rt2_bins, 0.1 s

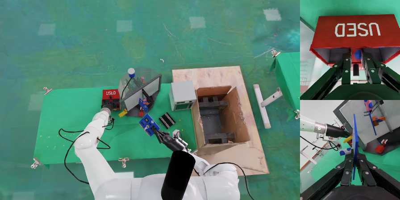R 368 35 172, 66 75 -7, 57 -55 -61, 4. L 617 357 56, 61 2 -79, -3 100 0, 20. Camera 53 59 1468, 38 0 -93, -2 -100 -1

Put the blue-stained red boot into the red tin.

0 128 128 128 128 128 128 255 128 128 127 128 128 128 255
